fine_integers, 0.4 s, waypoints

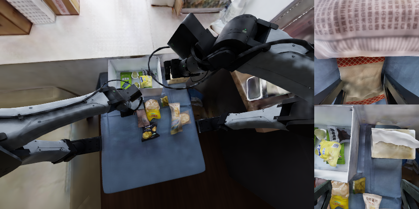R 277 -149 213, 41 8 -91, 5 -100 -6, 97. L 171 118 13, -1 1 -100, -100 -9 1, 52. Camera 67 -6 569, 20 -9 -98, -16 -99 6
27685,-14934,21339,-30033,-562,-6428,9705,17115,11797,1331,23209,-21157,-194,5182

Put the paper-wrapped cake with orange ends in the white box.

27636,-14920,21269,-30022,-623,-6433,9810,17334,12240,2760,23199,-21163,-189,5064
